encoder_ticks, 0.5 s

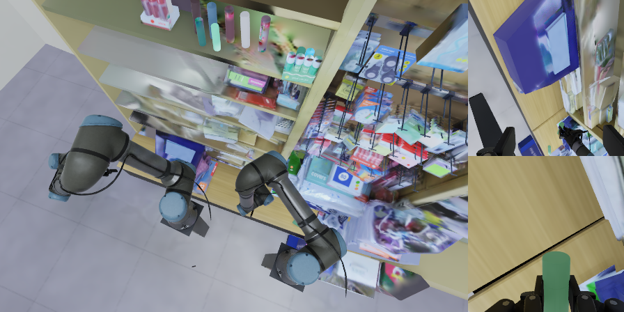R joints -33 -178 -100 6 80 -10, 404 -2 130, 14 -11 -98, 90 -39 17, 27. L joints 16 -119 -109 -77 71 37, 100 740 586, 48 -42 -77, 81 -12 57, 88. Camera -68 -25 1875, 34 15 -93, 41 -91 0
1667,21,912,2114,2962,1939,27,2232,692,808,1170,2861,2473,88

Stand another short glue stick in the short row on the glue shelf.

1722,149,744,2238,2923,2020,0,2232,692,808,1170,2861,2473,88
